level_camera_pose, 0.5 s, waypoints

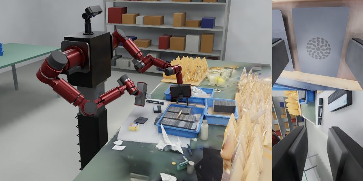R 60 704 1821, 28 44 85, -14 90 -42, 21. L 347 836 2000, 16 99 -5, -95 17 26, 64. Camera 869, 0 34 94, 100 0 0
R515676705528544585486590458021 L587709750516599495405517526064

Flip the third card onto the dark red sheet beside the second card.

R515676705528544585486590458020 L582697749513599497403513521068
